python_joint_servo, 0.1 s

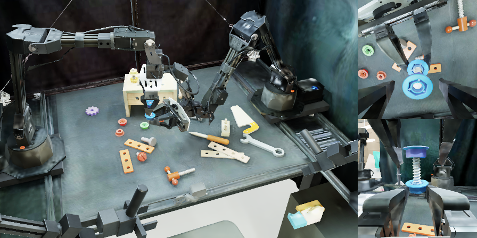R joints 8 32 31 1 -77 0, -89 85 160, -15 96 22, 99 15 -1, 23. L joints -13 11 -8 0 89 -2, -87 86 207, 1 4 -100, -98 20 0, 58. Camera -948 278 831, 75 -26 -61, -32 -95 0
right.servo_j([0.146, 0.553, 0.540, 0.016, -1.336, 0.004])
right.gripper.move(0.023)
left.servo_j([-0.224, 0.193, -0.137, -0.005, 1.556, -0.032])
left.gripper.move(0.058)

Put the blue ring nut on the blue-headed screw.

right.servo_j([0.143, 0.555, 0.544, 0.013, -1.327, 0.006])
right.gripper.move(0.014)
left.servo_j([-0.220, 0.184, -0.160, 0.004, 1.543, -0.614])
left.gripper.move(0.059)
